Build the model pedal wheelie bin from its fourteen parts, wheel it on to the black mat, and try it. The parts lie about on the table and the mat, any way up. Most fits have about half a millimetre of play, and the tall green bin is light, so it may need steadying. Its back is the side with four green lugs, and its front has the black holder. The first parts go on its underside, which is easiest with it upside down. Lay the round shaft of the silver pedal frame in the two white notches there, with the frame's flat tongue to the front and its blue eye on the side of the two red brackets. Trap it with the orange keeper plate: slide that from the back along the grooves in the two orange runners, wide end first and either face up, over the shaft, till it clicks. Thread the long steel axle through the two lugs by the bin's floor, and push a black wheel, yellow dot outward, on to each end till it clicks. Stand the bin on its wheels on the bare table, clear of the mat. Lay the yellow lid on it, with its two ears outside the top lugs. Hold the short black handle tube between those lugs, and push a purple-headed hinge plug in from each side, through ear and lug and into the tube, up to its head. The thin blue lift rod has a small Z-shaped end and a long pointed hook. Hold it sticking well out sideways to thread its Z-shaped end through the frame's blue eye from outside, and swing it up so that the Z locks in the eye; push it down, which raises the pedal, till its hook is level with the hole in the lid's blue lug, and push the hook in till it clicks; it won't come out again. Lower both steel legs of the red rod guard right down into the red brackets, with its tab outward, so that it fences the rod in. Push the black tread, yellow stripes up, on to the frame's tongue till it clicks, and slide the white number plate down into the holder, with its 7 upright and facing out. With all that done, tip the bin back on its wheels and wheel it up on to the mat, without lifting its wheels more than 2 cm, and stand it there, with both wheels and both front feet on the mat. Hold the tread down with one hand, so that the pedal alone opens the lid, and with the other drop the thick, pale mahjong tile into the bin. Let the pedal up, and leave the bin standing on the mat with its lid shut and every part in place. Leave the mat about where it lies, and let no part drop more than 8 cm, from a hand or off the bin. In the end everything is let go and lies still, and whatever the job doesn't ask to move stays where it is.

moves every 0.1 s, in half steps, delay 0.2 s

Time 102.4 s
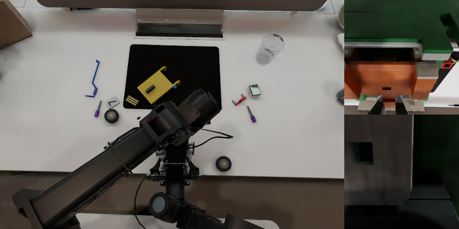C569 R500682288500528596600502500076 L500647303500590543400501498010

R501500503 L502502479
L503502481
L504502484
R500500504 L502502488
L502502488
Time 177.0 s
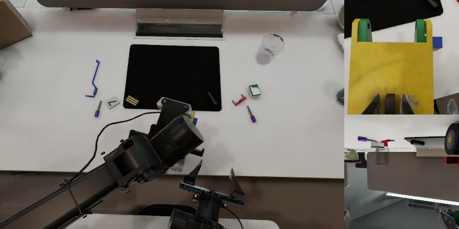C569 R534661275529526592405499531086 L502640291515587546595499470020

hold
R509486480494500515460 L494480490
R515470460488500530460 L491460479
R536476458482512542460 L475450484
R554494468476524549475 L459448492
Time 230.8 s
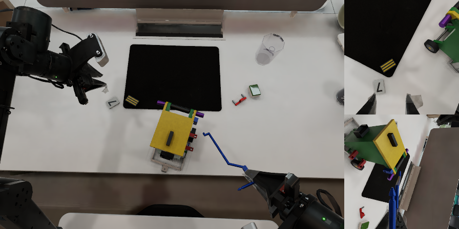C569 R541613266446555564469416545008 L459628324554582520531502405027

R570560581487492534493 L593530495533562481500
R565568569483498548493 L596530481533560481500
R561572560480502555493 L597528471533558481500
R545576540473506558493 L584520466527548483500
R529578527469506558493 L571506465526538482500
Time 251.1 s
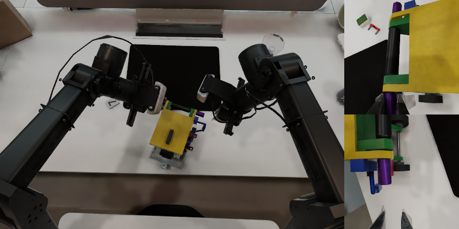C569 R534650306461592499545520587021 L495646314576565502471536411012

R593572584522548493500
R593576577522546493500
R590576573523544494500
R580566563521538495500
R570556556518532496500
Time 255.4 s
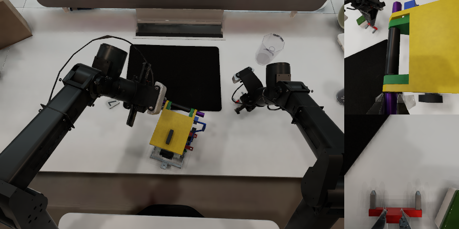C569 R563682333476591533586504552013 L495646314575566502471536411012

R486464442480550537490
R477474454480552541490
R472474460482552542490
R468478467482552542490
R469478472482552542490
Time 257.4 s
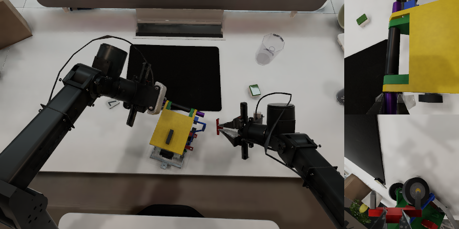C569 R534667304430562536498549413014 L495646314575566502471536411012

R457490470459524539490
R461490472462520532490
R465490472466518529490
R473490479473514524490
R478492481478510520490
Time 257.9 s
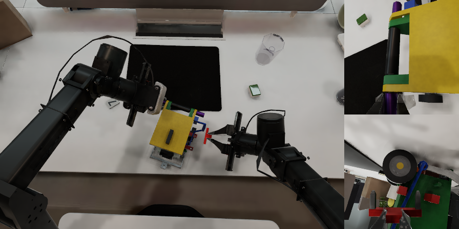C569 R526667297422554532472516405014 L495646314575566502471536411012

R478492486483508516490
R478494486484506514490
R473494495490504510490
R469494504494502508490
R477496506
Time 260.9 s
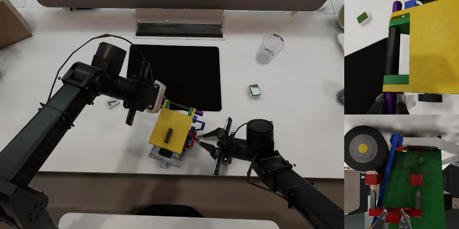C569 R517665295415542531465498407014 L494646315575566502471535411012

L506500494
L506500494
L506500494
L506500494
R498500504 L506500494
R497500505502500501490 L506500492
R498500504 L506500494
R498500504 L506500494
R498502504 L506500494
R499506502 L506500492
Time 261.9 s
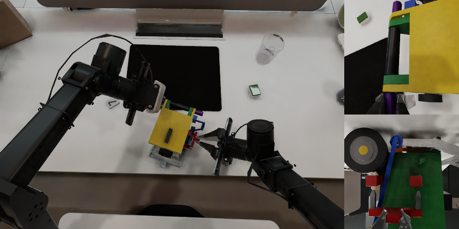C569 R517666295415542532464498407014 L494646315575566502471535411012

R499508502 L506500494
R499506502 L506500494
R499506502 L506500494
R500506500 L506500494
R498510499 L506500494
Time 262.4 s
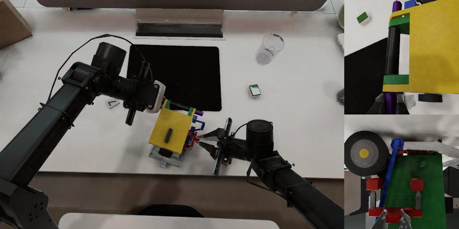C569 R517667295415542532464498407014 L494646315575566502471535411012

R501514498 L506500494
R501512498 L506500492
R501510498 L506500494
R503510499 L506500494
R503510499 L506500494
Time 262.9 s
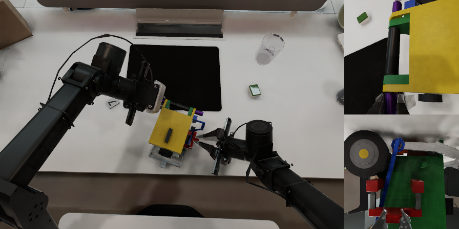C569 R517667295414541532465499406014 L494646315575566502471535411012

R503510499 L506500494
R503508499 L506500494
R503508499 L506500494
R503506499 L506500494
R501506498 L504500493
R501504498 L504500493
R503504499 L506500494
R503504499 L506500494
R501504498 L504500493
R501504498 L504500493
L504500493
L504500493
L504500493
R501510498 L504500493
R500514500 L503500495
R500518500500498500490 L503500495
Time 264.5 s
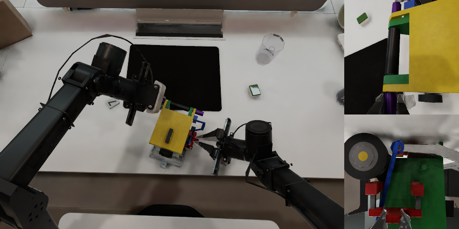C569 R517668295414541532465499406014 L494646315575566502471535411012

R500516500 L503500495
R500508504 L505500496
R500502504 L504500497
R500502504
R500500504
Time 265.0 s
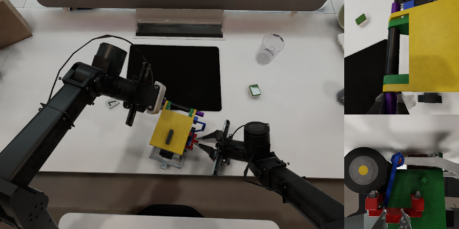C569 R517671295414541530466498406014 L494646314575566501470535411012

R500498504
R500498504
R500498504
R500498504
R500498504
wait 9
R501500503500502500514 L504500497499500497516
R501500503500500500506 L502500496499500497516
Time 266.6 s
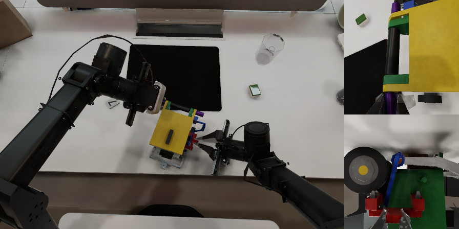C569 R517671295414541530466498406014 L494646314575566501470535411012

L504498497499502497513
R494488494501494507500 L514468499505506487500
R492486494503494506500 L517466498506506485500
R493488496503496506500 L513476498504504488500
R496492495 L507482499504502493500
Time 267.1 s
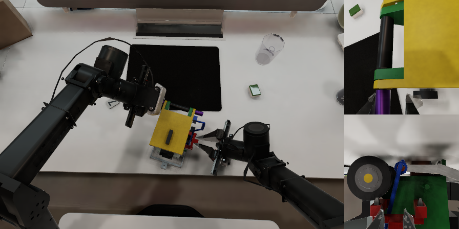C569 R518673296416543532464498407020 L494649314573568500470532410027

R508476493 L485474499
R521460491 L467462498
R532454487 L446460507498492499500
R535458482 L436470518496484503500
R533470481 L429504539491464504500
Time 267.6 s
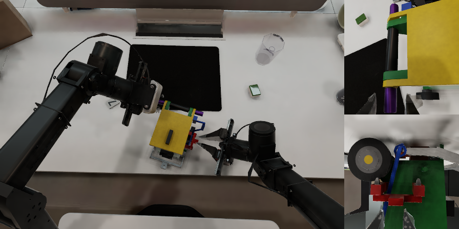C569 R521666295415541532464499407020 L490642315576566502472534410027

R532478483 L425530555486448506500
R517492489 L428556563484436505538
R506498494 L433566562486432501538
L442570553486430497525
L447572549488430493507
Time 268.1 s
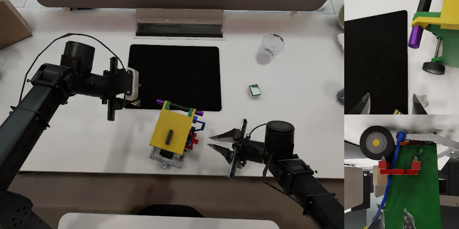C569 R527661292415541532464498407020 L475650324569569521506524403058

L452572538490430488500
L454572530494428486500
L459566521497430480500
L462562516499430477500
L474552511503438474500
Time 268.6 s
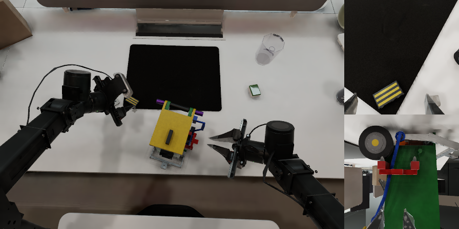C569 R526661292414541532464498407020 L465670329557568547555511417065

L482540508504444475500
L495526509509458480500
L502522510507466483500
L499512511505478491500
L496502512504488497500
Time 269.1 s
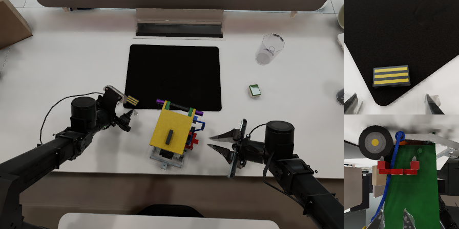C569 R526661292414541532464498407020 L463680328546559566582500443065

L493498510504494500500
L492502507504494502500
L493502505
L493502505
L495502504
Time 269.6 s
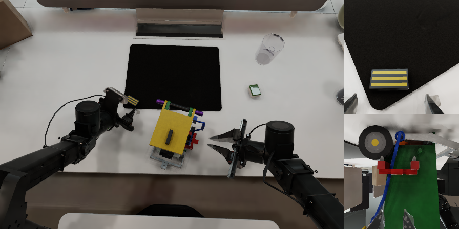C569 R526661292414541532464498407020 L463680329545557569584499446065

hold
hold
hold
hold
hold
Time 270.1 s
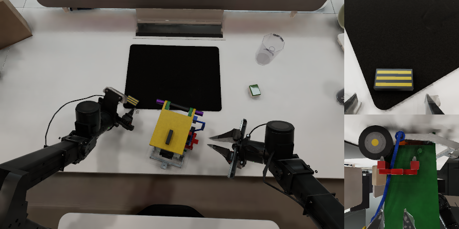C569 R526661292414541532465498407020 L462680330543557570585500447065

L508510511
L512516520
L512516520
L513508518
L511506517
L509506516
L509506514
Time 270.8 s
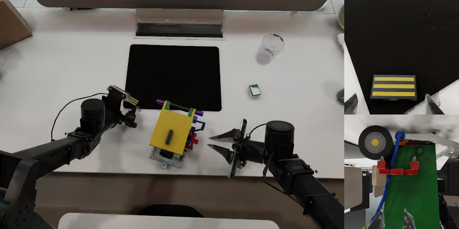C569 R526661292414541532465498407020 L465684334543558570585500448065

L506504510
L506504510
L507504513
L506504510
L503502506500500500460
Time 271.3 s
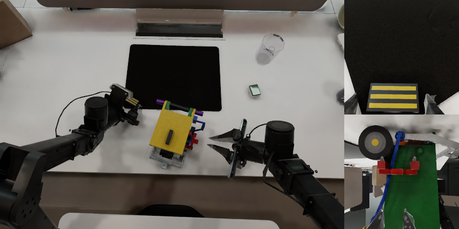C569 R526661292414541532465498407020 L466686336543558570585500448065

L502502501498500499460
L500502500498500499460
L500502500498500499460
L503502499500500500460
L503502499500500500460
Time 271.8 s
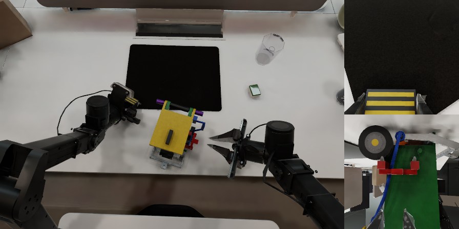C569 R526661292414541532464498407020 L466686337543557570585500448048

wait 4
L499476497
L499452493
L494428465
L491418441505500498490
L487426409
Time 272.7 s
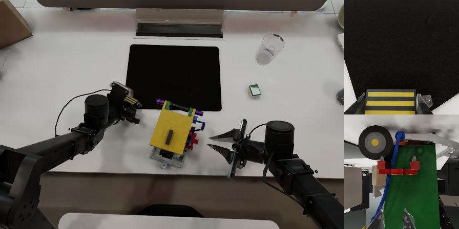C569 R526661292414541532464498407020 L466680334543557570585500448048

L489436394501502498490
L493448383497504496490
L494458376493504496490
L498476372484504496490
L501486371477504497490
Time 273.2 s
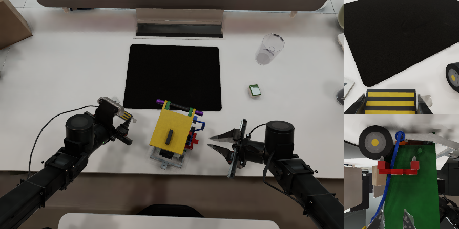C569 R526661292414541532464498407020 L464665309546556569584498445048

L504502366467504498490
L505510364462504500490
L509518369452496508490
L513522373446490516490
L542530413458476527490
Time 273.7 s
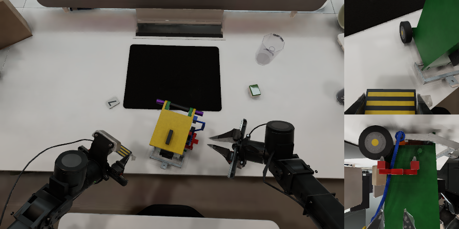C569 R526661292414541532464498407020 L467663278550570552581484444048

L567538452474466536490
L584544488497464530490
L585542507516466517490
L574536515521474507490
L564528516522480501490
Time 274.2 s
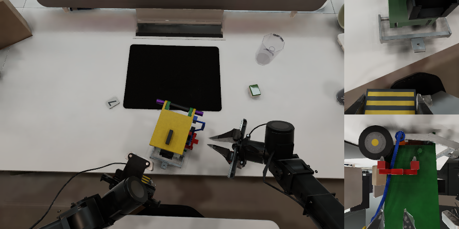C569 R526661292414541532464498407020 L484673266523587544592496460048

L542516523515488497490
L524508531510494498490
L510498524505496498490
L503496515
L498494508
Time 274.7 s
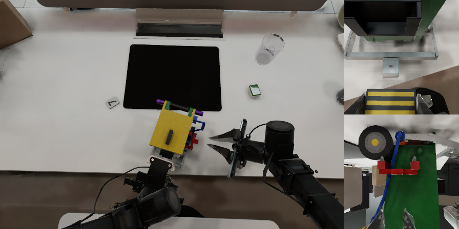C569 R526661292414541532464498407020 L494678269520583553594499467048

L498494508
L498494508
L498494508
L497496505
L498498504
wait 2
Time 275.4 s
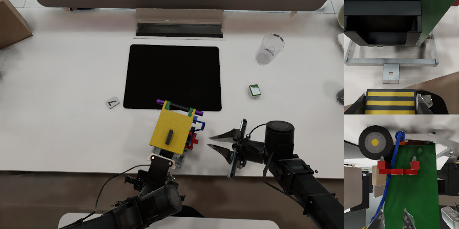C569 R526661292414541532464498407020 L494678270519582554595499468048

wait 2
L501500503
L502502505502502501490
L503502504
hold
L501502503
L500502504
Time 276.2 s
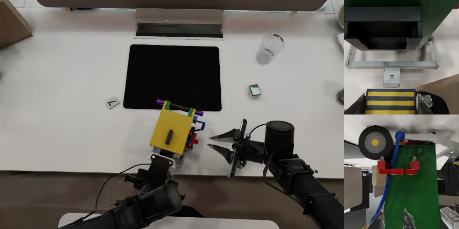C569 R526661292414541532464498407020 L494678271519581555594500467048

L502504505
L504504505
L504502505
L504502505
L505504507
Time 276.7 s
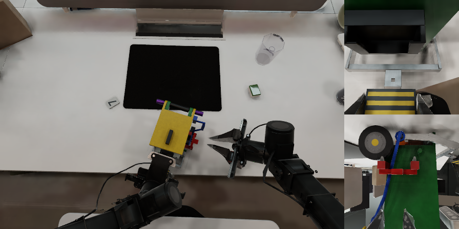C569 R526661292414541532464498407020 L494678272519581555594501467048

L505504507
L504502505
L504502502
hold
hold
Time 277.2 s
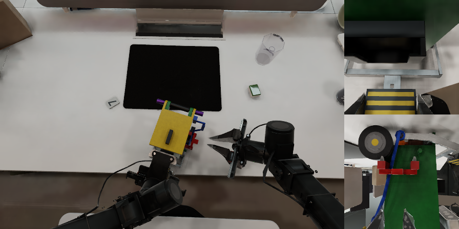C569 R526661292414541532464498407020 L494679273519581555594501467048

hold
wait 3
L505502507
L507504513
L506504514
L504504514
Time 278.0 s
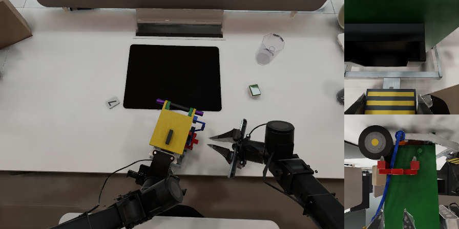C569 R526661292414541532464498407020 L495679274519582555594500467048

L504504514
L503502511
L505500507
L504500505
hold
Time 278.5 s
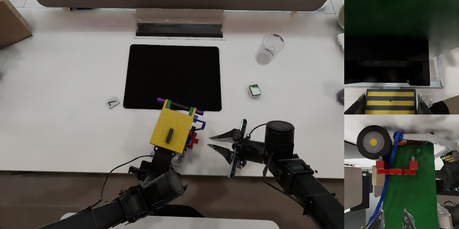C569 R526661292414541532464498407020 L496680277519582555594500467048

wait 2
L499500497
L497500496
L496498495
L497498494
L497500494
L496500495
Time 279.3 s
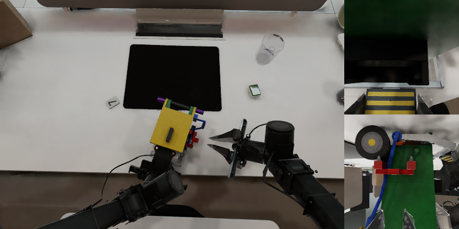C569 R526661292414541532464498407020 L496680277519581555594500467048

L496500498
L496500498
L497500496
L496500498
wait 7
L503502504
L506502510500502500490
L507502508
L509502509
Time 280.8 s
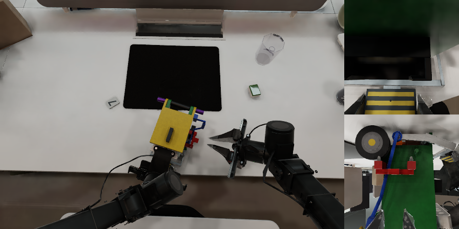C569 R526661292414541532464498407020 L495680277519582554594500467048

L508502511
L508500511
L509500509
L509500505
L507500504
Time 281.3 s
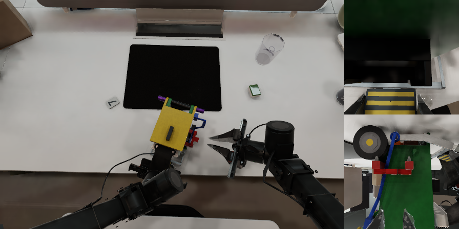C569 R526661292414541532464498407020 L496681278519582554594501466048

L504498500
L503498495
L501498494
L498496495
L498498495
L500500496
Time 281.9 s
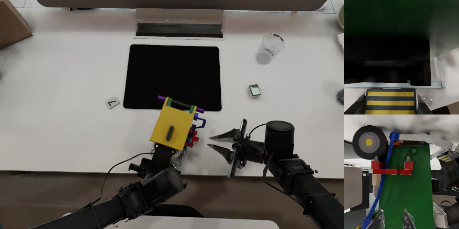C569 R526661292414541532464498407020 L495680278519581555594500466048

hold
hold
hold
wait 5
L500498500500498500514
L500500500500498500509
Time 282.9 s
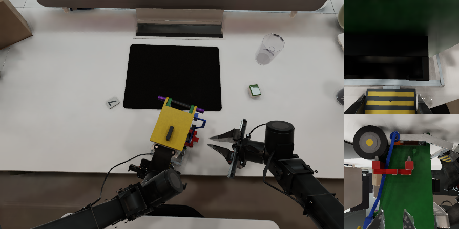C569 R526661292414541532464498407020 L495680278519582555594500466048

L500500500500500500508
hold
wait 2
L501498503511500497500
L500498504519500494500
L500496504519500494500
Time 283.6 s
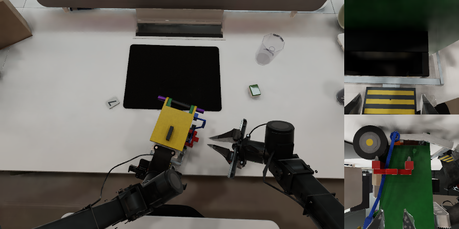C569 R526661292414541532464498407020 L495680277520581555594500467056

L502494505517500493500
L502494505511500497460
L500496504505500498460
L500498504503500499460
L501498503503500499460
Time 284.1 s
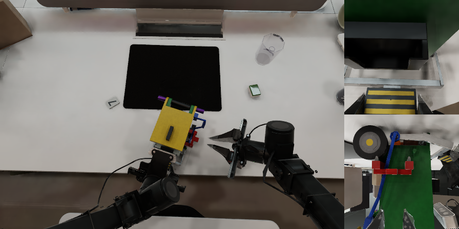C569 R526661292414541532464498407020 L495680278523575563594500466048

L501498503502500501460
hold
hold
hold
hold
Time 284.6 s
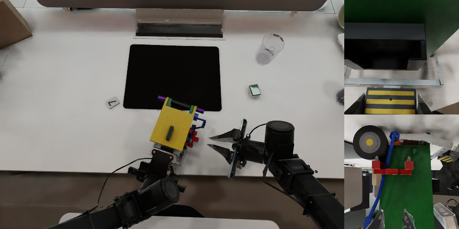C569 R526661292414541532464498407020 L495680278523574563594500466048

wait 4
L501502503496500498490
L503502506492502498490
L506504506492502498490
L505504503495502497490
L505506498
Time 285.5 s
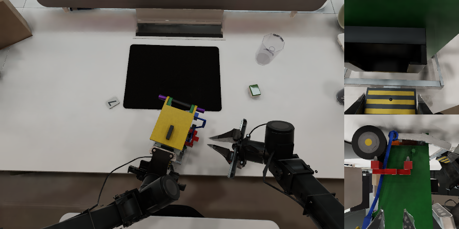C569 R526661292414541532464498407020 L496680279522575562594500466048

L505504498
L505504498
L505502498
L503502495
L499500493
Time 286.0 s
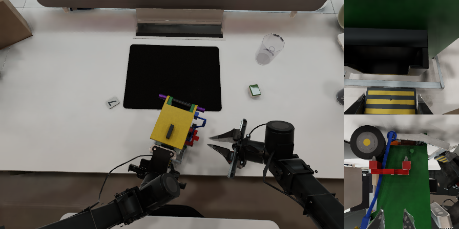C569 R526661292414541532464498407020 L496680280523575562594499466048

L499500493
L500500491
L500502491
L501502494
L500502496
L501502494
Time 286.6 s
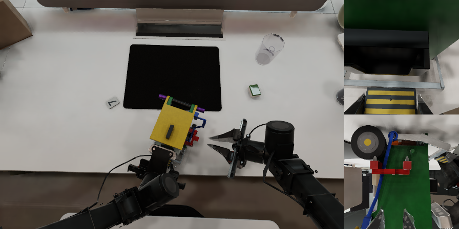C569 R526661292414541532464498407020 L495680279523575562594499466048

L501502494
L500502496
L500502496
hold
hold
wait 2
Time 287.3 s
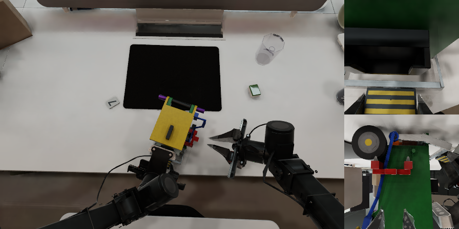C569 R526661292414541532464498407020 L495680279524576561594498466048

L502502501
L505502503
L504502505
L505502507
L504500505
L505500503
L504500502
L503500504
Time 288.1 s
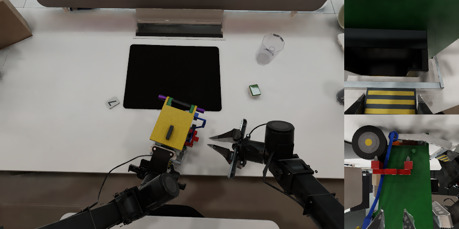C569 R526661292414541532464498407020 L496681279524576560594498466048

L503500504
L504500502
L504498502
L504498502
hold
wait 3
